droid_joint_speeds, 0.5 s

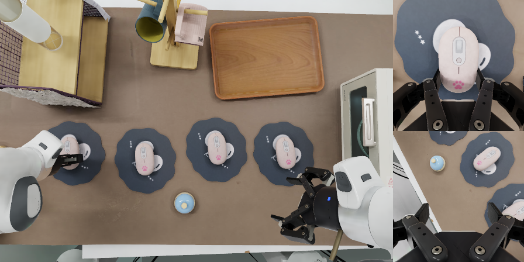R joints -25 -46 30 -138 45 92 -62, 323 -204 282, -5 41 -91, 83 -49 -26, 88. L joints 15 -15 -27 -156 -14 144 -2, 399 389 26, 2 -3 -100, 12 -99 3, 59. Camera 434 -8 851, 7 -1 -100, 0 -100 1

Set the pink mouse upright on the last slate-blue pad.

[0.00, 0.00, 0.00, -0.01, 0.00, 0.01, 0.00, 0.00, 0.00, 0.02, 0.00, 0.00, 0.01, 0.02, 0.00, 0.00]
